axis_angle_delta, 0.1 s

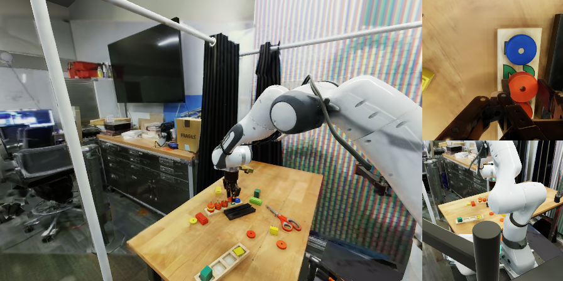R 645 -188 45, 0 -1 -100, -96 29 0, 35. Camera 134 461 563, 69 -68 -23, -70 -71 -1

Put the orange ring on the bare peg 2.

position: 0.0 0.0 -0.3; rotation: 0.22 0.32 0.92 0.3; gripper: 0.0
